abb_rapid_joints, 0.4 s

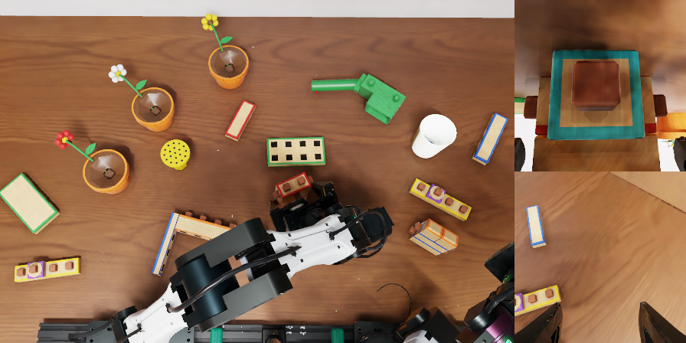R joints -47 25 37 -47 1 1, 136 -407 223, 53 -61 -58, -75 -66 0, 46. L joints -66 126 81 -49 -50 86, 279 -40 46, 68 36 -63, -45 89 2, 90. Camera 24 31 901, 34 0 -94, 0 -100 0
T_ROB_R: MoveAbsJ [-46.7,25.4,36.9,-47.2,0.5,0.9], vmax, fine, tool0;
T_ROB_R: g_MoveTo 46.3;
T_ROB_L: MoveAbsJ [-66.1,126.1,81.2,-49.2,-49.6,86.1], vmax, fine, tool0;
T_ROB_L: g_MoveTo 89.5;

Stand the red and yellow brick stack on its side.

T_ROB_R: g_MoveTo 47.5;
T_ROB_L: MoveAbsJ [-66.1,126.1,81.6,-49.2,-49.6,86.1], vmax, fine, tool0;
T_ROB_L: g_MoveTo 90.6;
